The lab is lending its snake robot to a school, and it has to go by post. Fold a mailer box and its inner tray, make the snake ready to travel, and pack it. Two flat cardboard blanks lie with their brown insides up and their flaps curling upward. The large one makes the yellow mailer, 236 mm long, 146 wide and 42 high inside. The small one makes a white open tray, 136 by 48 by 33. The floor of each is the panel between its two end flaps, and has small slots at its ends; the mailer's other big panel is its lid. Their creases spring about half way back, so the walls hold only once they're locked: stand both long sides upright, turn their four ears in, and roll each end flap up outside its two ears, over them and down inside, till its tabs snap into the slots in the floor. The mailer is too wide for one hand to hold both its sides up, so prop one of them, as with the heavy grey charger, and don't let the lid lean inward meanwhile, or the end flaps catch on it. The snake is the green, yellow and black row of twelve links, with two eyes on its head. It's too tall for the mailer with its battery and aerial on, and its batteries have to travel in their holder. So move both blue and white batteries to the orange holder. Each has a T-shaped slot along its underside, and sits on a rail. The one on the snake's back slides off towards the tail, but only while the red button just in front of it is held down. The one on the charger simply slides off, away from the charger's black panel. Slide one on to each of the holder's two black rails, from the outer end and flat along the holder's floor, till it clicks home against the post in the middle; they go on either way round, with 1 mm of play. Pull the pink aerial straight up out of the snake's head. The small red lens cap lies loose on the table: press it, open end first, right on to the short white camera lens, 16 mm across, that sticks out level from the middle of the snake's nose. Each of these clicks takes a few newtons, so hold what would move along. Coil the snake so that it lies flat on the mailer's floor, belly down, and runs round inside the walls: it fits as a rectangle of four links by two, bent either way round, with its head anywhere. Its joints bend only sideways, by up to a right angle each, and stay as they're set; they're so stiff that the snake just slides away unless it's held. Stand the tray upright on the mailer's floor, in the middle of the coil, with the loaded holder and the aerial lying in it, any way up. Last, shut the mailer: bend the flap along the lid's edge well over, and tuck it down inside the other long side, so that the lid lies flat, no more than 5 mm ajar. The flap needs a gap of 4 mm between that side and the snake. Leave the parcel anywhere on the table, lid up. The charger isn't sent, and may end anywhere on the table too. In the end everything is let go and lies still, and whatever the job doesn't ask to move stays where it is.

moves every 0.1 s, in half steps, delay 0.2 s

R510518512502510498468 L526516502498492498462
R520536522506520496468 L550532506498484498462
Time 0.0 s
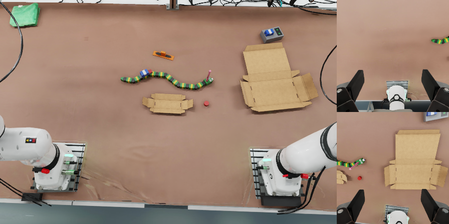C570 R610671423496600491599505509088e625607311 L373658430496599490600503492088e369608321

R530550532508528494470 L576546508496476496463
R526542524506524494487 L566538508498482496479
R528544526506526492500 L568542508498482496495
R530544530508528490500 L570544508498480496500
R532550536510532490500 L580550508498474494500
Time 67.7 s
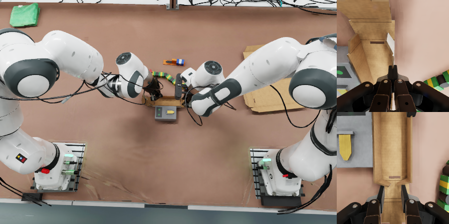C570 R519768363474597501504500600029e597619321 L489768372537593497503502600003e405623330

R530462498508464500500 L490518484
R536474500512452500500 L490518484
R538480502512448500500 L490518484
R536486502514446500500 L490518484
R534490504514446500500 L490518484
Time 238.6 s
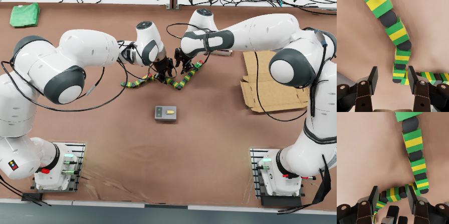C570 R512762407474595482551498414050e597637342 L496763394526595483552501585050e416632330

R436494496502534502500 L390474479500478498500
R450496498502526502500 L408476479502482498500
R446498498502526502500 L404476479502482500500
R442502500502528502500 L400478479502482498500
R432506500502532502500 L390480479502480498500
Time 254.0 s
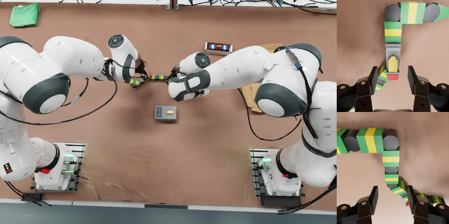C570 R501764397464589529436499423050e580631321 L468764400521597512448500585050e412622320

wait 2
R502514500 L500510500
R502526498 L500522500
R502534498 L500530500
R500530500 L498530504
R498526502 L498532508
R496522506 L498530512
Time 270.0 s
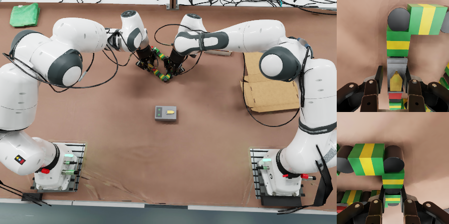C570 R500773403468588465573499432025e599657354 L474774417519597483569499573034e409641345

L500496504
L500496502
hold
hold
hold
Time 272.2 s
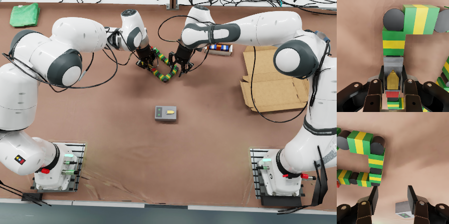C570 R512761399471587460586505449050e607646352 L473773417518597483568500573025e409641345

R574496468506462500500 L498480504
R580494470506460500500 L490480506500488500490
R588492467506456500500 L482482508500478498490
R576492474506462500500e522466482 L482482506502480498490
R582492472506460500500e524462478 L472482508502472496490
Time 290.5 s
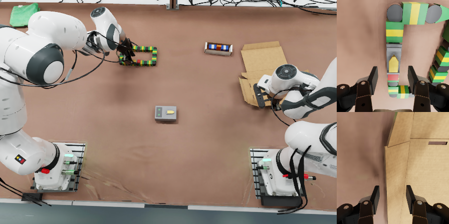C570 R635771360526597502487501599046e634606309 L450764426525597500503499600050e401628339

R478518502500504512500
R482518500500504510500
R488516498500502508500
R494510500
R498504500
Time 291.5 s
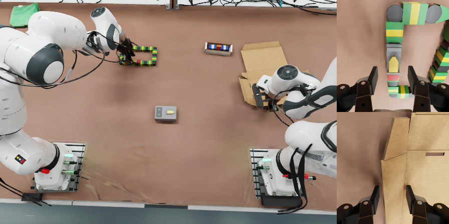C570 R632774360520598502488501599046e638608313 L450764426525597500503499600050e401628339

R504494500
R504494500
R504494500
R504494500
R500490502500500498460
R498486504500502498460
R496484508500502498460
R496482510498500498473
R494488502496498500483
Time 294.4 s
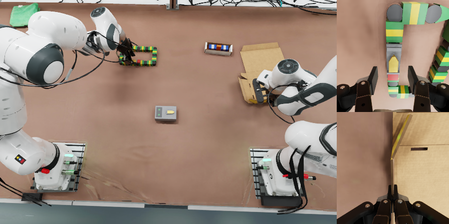C570 R631769364521598501491501600004e632606308 L450764426525597500503499600061e401628339

R464494558502550498496
R456498564502554500496
R450506568500554502496
R446512568498556504496
R446516568498556506496
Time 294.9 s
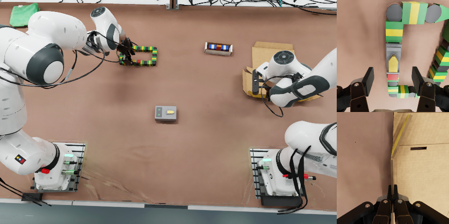C570 R630766370523597497516499599004e631606309 L450764426525597500503499600062e401628339

R446518570498558506496
R448520570498558506496
R450520570498558504496
R454520570496558504496
R458522570496558504496
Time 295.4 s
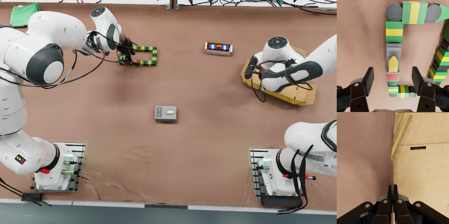C570 R623765382520598491551498586004e635610317 L450764426525597500503499600062e401628339

R460524570496558504496
R462526570496560502496
R464526568496560502496 L518486480
R464526568496558502496 L538472462
R472526550496544502496 L538472462
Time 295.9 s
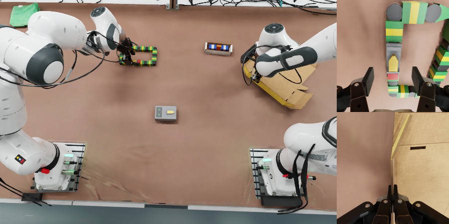C570 R618765393514598485577498563004e638614325 L450764426525597500503499600062e401628338

R476528546496540502496 L548476446
R478528544496540502496 L550482434
R480526542496540500496 L546490434
R480526544496540500496 L550490430
R480526542496540500496 L552490430
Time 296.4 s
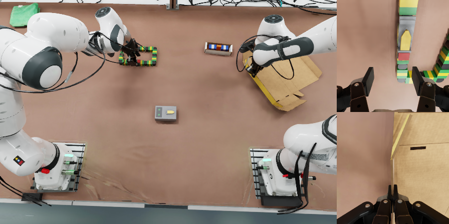C570 R615765400509598482590499543004e639618330 L461759418527596499504500600062e402625334

R480526544496540500496 L556490428
R484528534496532500496 L538492446
R486528534496532500496 L538492446
R486528534496534500496 L540492444
R486528538496538498496e490534540 L548490438
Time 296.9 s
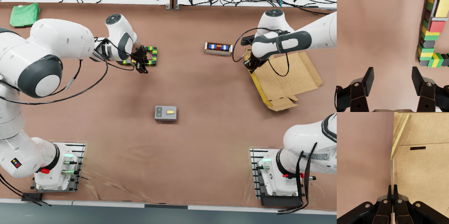C570 R613765406505598481597500524004e640620334 L472757407527596498504501600062e405623328

R488528532496530498496e488532538 L538492448504498504500
R486528532496532498496 L540492446
R486528532496534498496 L542492444
R486528534496538498496 L550490438
R492528530496530498496 L538492450
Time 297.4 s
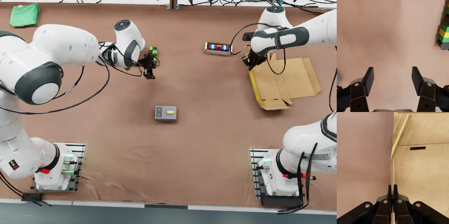C570 R611765409501598480600500509004e639622336 L481755398527596497504501600062e407621324

R492528530494532498496 L542494448
R490530530494534498496 L544494444
R490530532494538498496 L552494438
R492530528496530498496 L540494450
R492530526496532498496 L544494448
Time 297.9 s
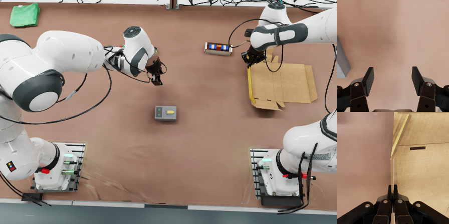C570 R610764413497598480600501491004e639623338 L491754388526596497504502600062e409621320

R492530526496534498496 L546494448
R490530528496538498496 L556494442504498500500
R492530524496530498496 L546494456
R492532524496532498496 L550496454
R492532524496534498496 L556494454
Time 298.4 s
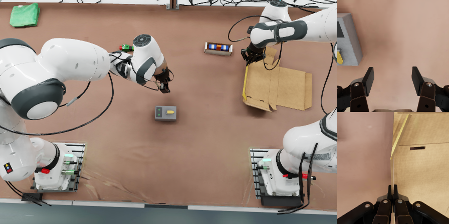C570 R608764417493598481596501472004e639625339 L502752375526596497505502600062e412620315

R492534526496538498496 L566494446504496502500
R494534522496532498496 L556496458504496502500
R492534522498532498496 L560500456
R492534522498534498496 L562504456
R490534522498538498496 L570508452
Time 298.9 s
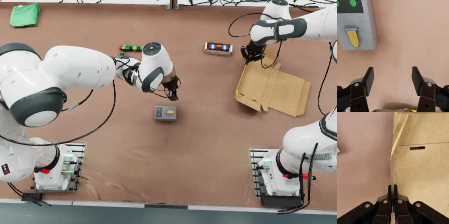C570 R607764418490598481590501456004e639625340 L511750365527596497504502600062e414621311

R492534520498530498496 L558512464
R492534518498532498496 L562516462
R492534518498534498496 L566520460
R490534516498538498496 L574520452
R494534514498532498496 L562520464
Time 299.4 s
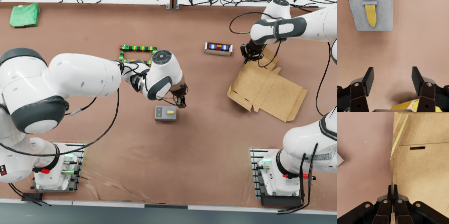C570 R606764420487598483581501441004e638625340 L521748355527596497504502600062e417622308

R492534510498532498496 L564520462
R492536508498534498496 L568520460
R492536506498538498496 L574520454
R494534502498532498496 L562520464
R494534498498532496496 L566522462
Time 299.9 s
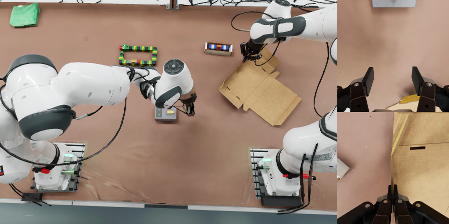C570 R604764422483598486569501427004e638625340 L531748345527596496504503600062e422625305

R492532496496534496496 L568522460
R490530494496538496496 L578522452
R492528494498530496496 L564522464
R494526492498532496496 L568526462
R494522488498534496496 L570528460506498500500
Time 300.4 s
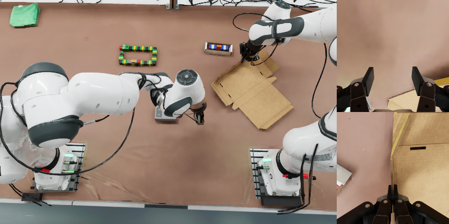C570 R601765422481597488555501417004e637625340 L542749334527596496504503600062e427629301

R494520486498538496496 L574530456506498500500e552558458
R496518486498532496496 L564528464506498502500e548554456
R492518482498538494496e468490492 L548526478
R486516478498546494496e464486488 L536522490
R480516472500550494496 L524518500
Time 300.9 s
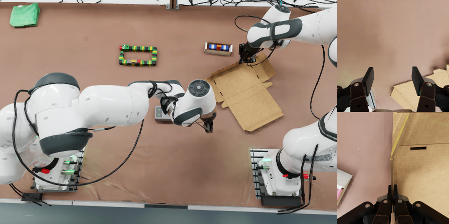C570 R598766421478597491539501408004e635624339 L551751326526597497505502600062e432634297

R478514468500548494496 L516516504
R482514468498542494496 L514514502e516520478
R490514472498536494496 L514514500e516520474
R496514480498532494496 L514514498
R496514484500528496496 L512512496
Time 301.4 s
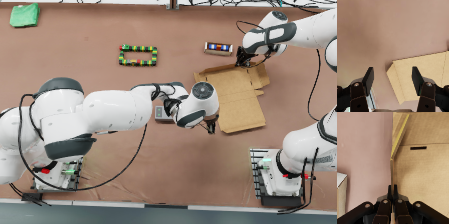C570 R593766416477597496515500401004e631622336 L552751327526597498502502600062e434636294

R496514486500528496496 L508508498
R496512484500526496496 L502502504
R496512486500524496496 L498498508
R500512488500518496496 L496496506
R502512492498512496496 L496496500e498498490
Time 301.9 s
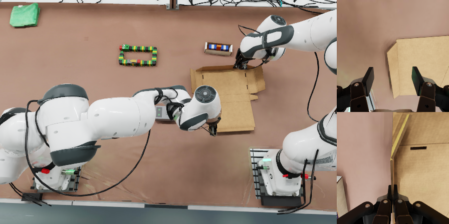C570 R591767414477597500502500400004e629620335 L554753326526597499503500600062e436639292

R506512496498510496496 L496496496e498498488
R506512498498508496496 L496498496
R506512498498508496496 L496500496
R506512498500508496496 L496502498
R504512500500506496496 L496502500
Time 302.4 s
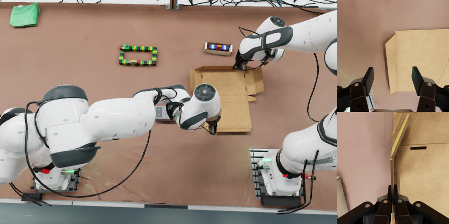C570 R590767413477597500499500400004e629620334 L554753327526597499503500600062e436639291

R502508502 L496502502
R502506502 L496502502
R500504502
R502504502
R502504502
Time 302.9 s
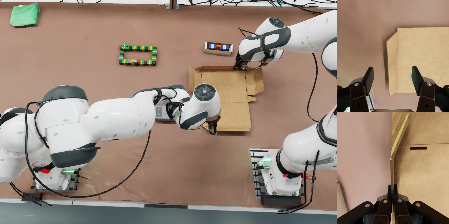C570 R591768413479598500496499400004e627620334 L554753327526597499503501600062e436639291

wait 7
L500524496
L502544496
L502546496
L506552496
L510550496
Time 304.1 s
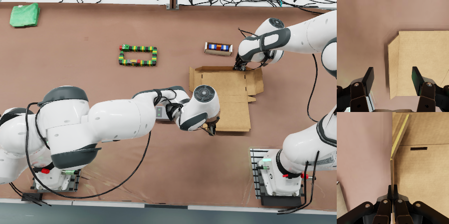C570 R591768413479598501496500400004e627620334 L553756326525597498503501600062e436640290

L512544496
L512532498
L514526500
L516520500
L516520500e512522498
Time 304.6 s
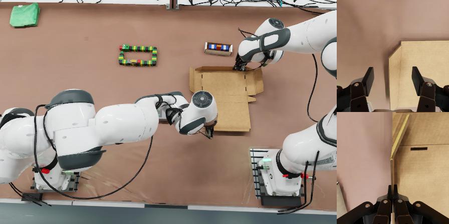C570 R591768413479598501496500400004e627620334 L552764326524597499503500600062e439643290

L518522500e512524498
L518524502
L518524504
L520518504
L520512504
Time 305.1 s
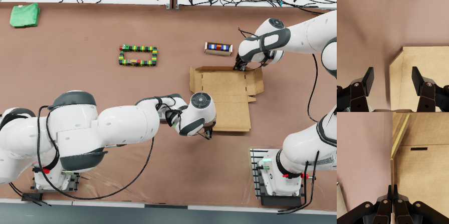C570 R591768413479598501496500400004e627620334 L551768325525597498503501600062e439645290

L522506502
L522504502
L520502502
L520504502
L516504502
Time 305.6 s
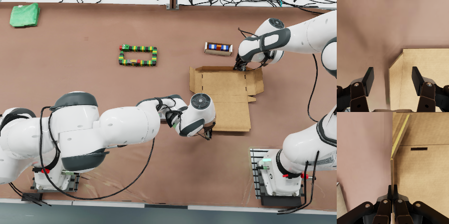C570 R591768413479598501496500400004e627620334 L552769325525597498503501600062e440646290

L512504504
L508504504
L502500504
L500498504
L498498502
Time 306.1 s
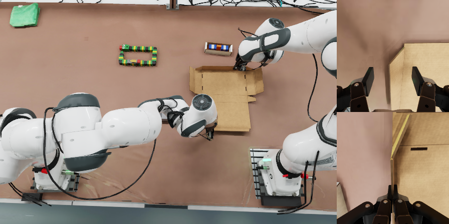C570 R591768413479598501496500400004e627620334 L554770325526597499504500600062e441648290

L498498502
hold
hold
L498498496
L498498496
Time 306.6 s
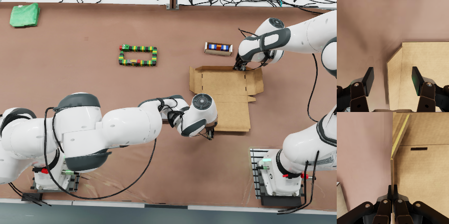C570 R591768413479598501496500400004e627620334 L554770326526597499503500600062e441648290

L498498496
L498498496
L498498496498500500460
L498498496498500500460
L498498498498500500460
L498498498500500500460
L498496500500500500471
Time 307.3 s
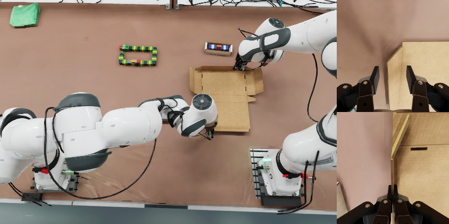C570 R591768413479598500496500400004e627620334 L554770326526597499503500600037e441648290

L498496498500500500478
R498500496 L498496504500500500491
L498496504500500500491
L498496504500500500491
L498496504
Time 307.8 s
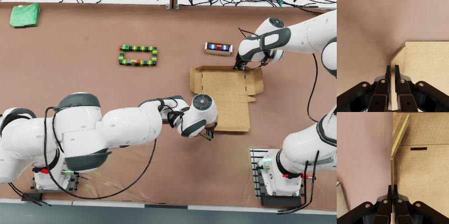C570 R591768413479598501496500400004e628620334 L554770325526597498503501600009e441648290

L498498504
L496498504
L496500504
L496500506496500500492
L496498508494500500492
L498496512488500500492
L498496514484502500492
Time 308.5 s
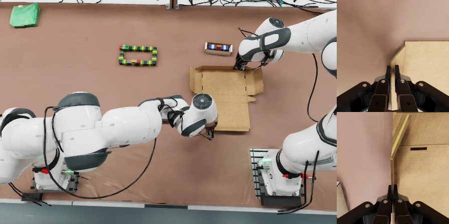C570 R591768413479598501496500400004e628620334 L554769325526596497503502600008e441648291

L500496516478502500492
L502498518476502500492
L504502516482502500492
L506504514490502500492
L508508510
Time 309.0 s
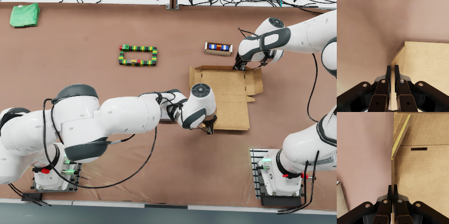C570 R591768413479598501496500400004e628620334 L553767327526595485503515599008e440647297

L510508508
L510510506
L510510506
L510510506
L510510506
L510510506
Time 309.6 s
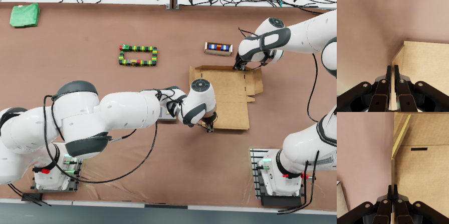C570 R591768413479598501496500400004e628620334 L553767327525595483503517598007e440647299

L508508506
L508504506
L506502508
L504498508
R502502496 L502498506
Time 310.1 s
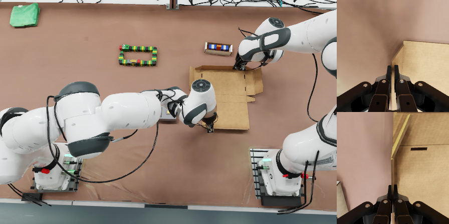C570 R591768413479598501496500400004e628620334 L554768327525595482503518598007e440649299

R500502496 L500498506
R500502496 L500498506
R500502496 L500500506
R500502496 L500500506
L500500506
L500500506
L500500506
L500500506
L498500506
L500500502508498500530
L502502498514498500530
L502508496520498498530
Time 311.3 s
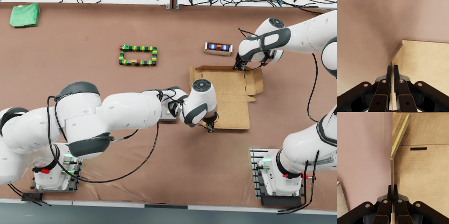C570 R591768413479598501496500400004e627620334 L554768327525595482504517598006e441649298

L498514490520498500518
R500494508 L490518484516498502505
R500492512 L482520484514498506500
R502492512 L476522484514498506500
R502492512 L476516486510496506500
